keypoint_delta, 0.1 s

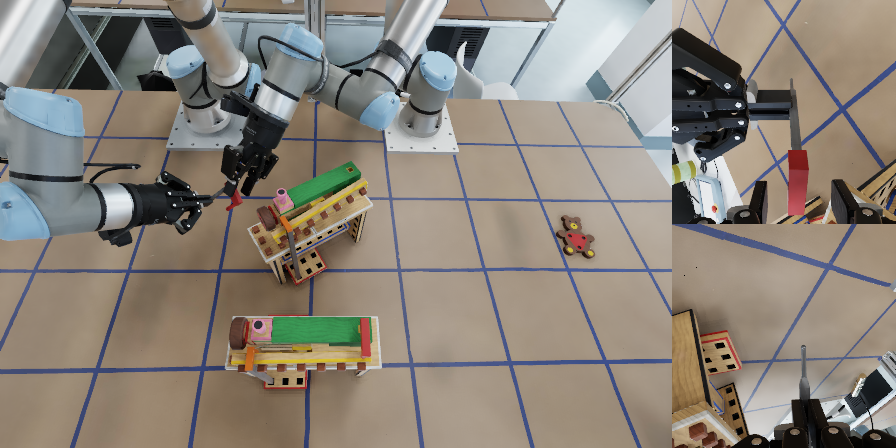R -260 576 382, 46 70 55, -45 -35 82, 7. L -181 543 388, -44 71 -55, 45 70 55, 47. Camera 809, 4 87 50, 100 -4 0

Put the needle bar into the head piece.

R500500500497498505503502495 L497504496497496497502502502
